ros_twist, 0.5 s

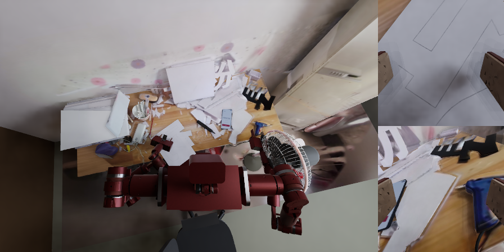R 334 -422 127, 93 -1 -37, -13 -95 -30, 74. L 323 235 33, 58 -16 -80, -36 -93 -8, 74. Camera 35 49 1277, 29 1 -96, -1 -100 -1

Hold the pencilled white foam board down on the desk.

right_twist: {linear: {x: 0.000, y: 0.000, z: 0.000}, angular: {x: 0.00, y: 0.00, z: 0.00}}
right_gripper: {position: 0.074}
left_twist: {linear: {x: -0.014, y: -0.036, z: -0.003}, angular: {x: -0.08, y: 0.11, z: 0.03}}
left_gripper: {position: 0.074}
